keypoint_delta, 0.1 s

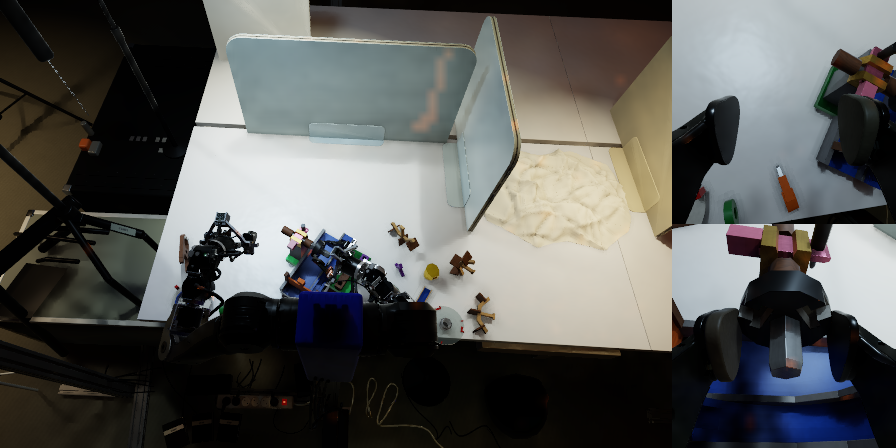R -33 1156 536, -81 24 54, 53 -14 84, 58. L -263 1040 529, 22 72 66, 98 -18 -13, 70. Camera 1278, 1 88 48, 100 -1 0

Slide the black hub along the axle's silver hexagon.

R489499506508500513493503488 L500500500
